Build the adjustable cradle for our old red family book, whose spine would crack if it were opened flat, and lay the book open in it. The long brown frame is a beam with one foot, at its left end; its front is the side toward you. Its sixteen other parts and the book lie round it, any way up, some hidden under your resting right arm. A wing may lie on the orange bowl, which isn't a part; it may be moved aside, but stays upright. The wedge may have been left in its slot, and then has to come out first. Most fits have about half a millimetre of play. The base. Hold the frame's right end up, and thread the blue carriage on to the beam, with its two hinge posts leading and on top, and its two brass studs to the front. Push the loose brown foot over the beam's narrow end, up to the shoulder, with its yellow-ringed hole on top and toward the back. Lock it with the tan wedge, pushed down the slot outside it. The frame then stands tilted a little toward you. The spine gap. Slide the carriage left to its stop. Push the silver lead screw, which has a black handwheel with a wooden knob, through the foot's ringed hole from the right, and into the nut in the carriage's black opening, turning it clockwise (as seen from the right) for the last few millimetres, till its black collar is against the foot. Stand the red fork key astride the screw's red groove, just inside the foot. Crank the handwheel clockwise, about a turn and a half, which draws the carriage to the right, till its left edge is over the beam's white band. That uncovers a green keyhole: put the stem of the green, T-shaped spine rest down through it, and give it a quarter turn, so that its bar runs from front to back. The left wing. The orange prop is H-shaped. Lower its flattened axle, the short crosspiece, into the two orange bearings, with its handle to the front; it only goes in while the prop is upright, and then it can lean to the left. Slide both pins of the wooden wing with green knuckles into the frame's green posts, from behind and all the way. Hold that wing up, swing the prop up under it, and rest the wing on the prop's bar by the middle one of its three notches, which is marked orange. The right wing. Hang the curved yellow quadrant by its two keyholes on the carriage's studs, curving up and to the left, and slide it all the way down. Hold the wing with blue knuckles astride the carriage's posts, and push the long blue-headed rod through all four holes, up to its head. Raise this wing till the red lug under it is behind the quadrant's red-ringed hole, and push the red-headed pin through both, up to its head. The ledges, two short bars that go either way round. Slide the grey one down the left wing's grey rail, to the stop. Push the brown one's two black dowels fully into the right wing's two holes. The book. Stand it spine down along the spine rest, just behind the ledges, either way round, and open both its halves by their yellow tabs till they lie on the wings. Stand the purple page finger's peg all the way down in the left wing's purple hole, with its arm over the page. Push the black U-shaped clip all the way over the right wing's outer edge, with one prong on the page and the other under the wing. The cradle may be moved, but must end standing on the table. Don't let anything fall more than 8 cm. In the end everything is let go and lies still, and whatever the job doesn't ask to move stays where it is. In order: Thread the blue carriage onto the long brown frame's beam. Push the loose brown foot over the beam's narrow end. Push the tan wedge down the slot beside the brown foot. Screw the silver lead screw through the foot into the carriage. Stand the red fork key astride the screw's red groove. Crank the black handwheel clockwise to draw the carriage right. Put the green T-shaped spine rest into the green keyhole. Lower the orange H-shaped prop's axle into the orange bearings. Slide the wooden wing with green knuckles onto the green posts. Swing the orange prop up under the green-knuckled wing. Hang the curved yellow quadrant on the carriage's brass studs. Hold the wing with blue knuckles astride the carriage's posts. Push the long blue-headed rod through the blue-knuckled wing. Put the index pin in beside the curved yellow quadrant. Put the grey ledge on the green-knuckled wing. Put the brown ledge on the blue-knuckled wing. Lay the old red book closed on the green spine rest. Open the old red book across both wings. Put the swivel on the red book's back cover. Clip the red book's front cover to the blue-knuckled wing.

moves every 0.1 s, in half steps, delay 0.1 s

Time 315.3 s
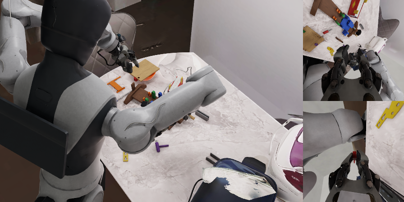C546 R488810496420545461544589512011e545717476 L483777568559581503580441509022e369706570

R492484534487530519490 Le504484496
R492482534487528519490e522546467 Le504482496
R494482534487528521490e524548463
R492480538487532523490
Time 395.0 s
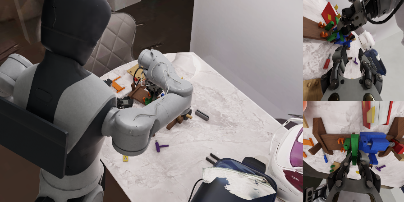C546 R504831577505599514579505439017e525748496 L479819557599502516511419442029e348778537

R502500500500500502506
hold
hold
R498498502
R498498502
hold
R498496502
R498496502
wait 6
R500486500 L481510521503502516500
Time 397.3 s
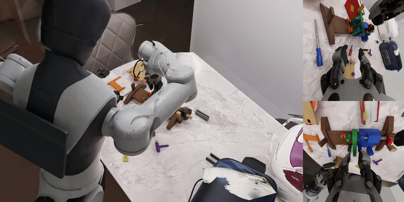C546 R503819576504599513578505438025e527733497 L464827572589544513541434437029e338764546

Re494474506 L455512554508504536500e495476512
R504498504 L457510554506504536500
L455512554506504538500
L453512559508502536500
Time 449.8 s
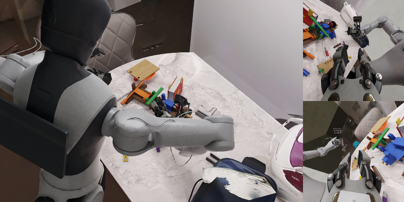C546 R502804543450494586553577536023e554742448 L454791562589511455478425437026e336760547

L489506487528524509500
L489510485528524509500
L491510484528524509500e515506509
L491510482529526511500e517508509
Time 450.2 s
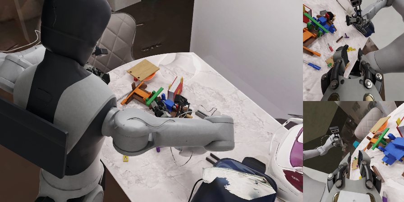C546 R502804543450494586553577536023e554742448 L451793560578528444471438427026e338758550

L491506484528524509500
L491508484528524509500
L489512483529526511500
L491516480529526511500
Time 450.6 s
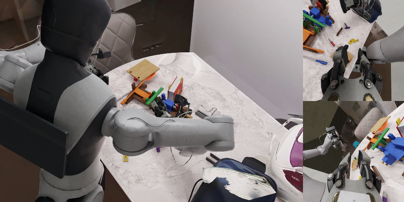C546 R502804543450494586553577536023e554742448 L448796557564547439461451422026e341758552

L491518480529524511500
L489520481527524511500
L489520481527526513500
L489524481529526513500
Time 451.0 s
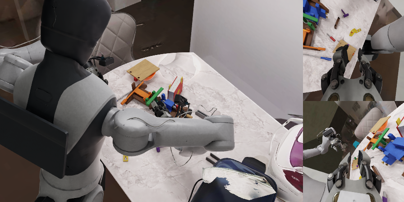C546 R502804543450494586553577536023e554742448 L445801554548565441451464421026e344757555

L489524479529526511500
L489528479527526513500e513478519
L489530479527524513500e515472523
L485534483529524515500
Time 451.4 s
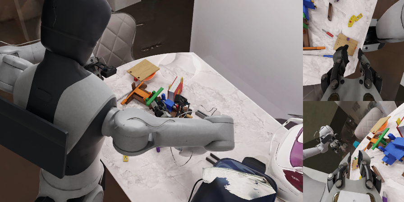C546 R502804543450494586553577536023e554742448 L443807550531580449440475424026e348756558

L485536481527526515500
L489540477527526513500
L489542477527526513500e523490515
L487546475525526513500e525488517
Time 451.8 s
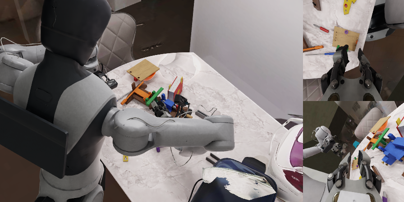C546 R502804543450494586553577536023e554742448 L440816548515592464429484431026e352756560

L485550481527526515500
L485554477527524515500
L487554475525524513500
L489536479512516507500e523490513
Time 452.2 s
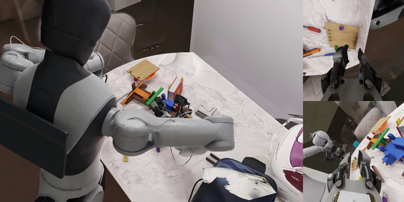C546 R502804543450494586553577536023e554742448 L437826546500598483419490442026e358756562

L493530480508510506500e521480517
L490530497514512507500
L491532486510512507500
L493526488508508506500
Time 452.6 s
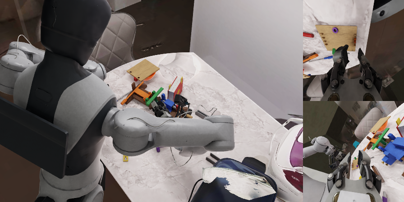C546 R502804543450494586553577536023e554742448 L435833543494600492415491448026e363755564

L495518490504506504500e517480513
L496514492e515470517
L496512502
L496514498
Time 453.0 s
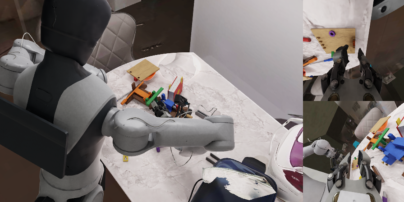C546 R502804543450494586553577536023e554742448 L435836542492600496413491451026e366754566

L498516496e513482509
L496516494e517474513
L496512502
L498508500
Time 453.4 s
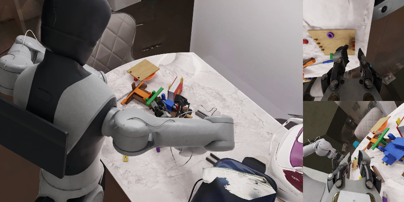C546 R502804543450494586553577536023e554742448 L434839542492600495413491451026e368751567

L500504498
hold
L498502496
L498502496
L498502496
L498500496
L498500496
hold
L498500496
L498500496
hold
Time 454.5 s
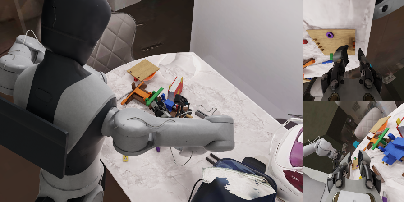C546 R502804543450494586553577536023e554742448 L434840542492600496413491451026e368751567

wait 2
L496512498
L494520496
L494518498500500502500e512490505
L496514500e517484509
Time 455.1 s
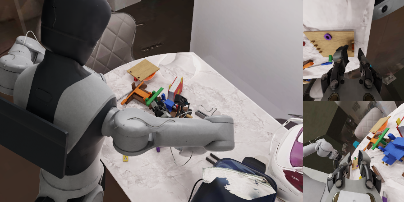C546 R502804543450494586553577536023e554742448 L433842541492600495413491451026e368752567

L500512506
L500512506
L500512502
L500514500
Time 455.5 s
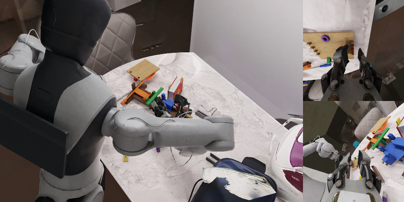C546 R502804543450494586553577536023e554742448 L433844541492600495413490451026e370750568

L500514500e512496503
L500508502e510492505
L500502506
L502500506
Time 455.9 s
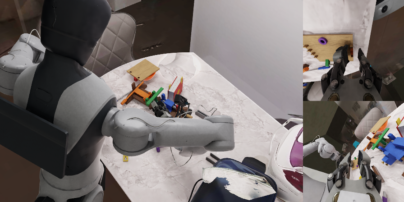C546 R502804543450494586553577536023e554742448 L432846540491599495413490451026e370750568

L502500504
L504500504
L504500504
L502500504
L502500504
L502500504
L502500504
L502500504
L502500504
L502500504
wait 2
L500498500500502500474
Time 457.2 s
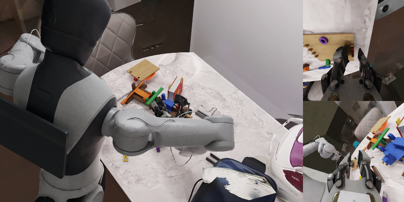C546 R502804543450494586553577536023e554742448 L433847541491600495413490451026e371750568

L500498500500502500474
L500500500500500500487
L500500498500500500494
L500500498500500500494
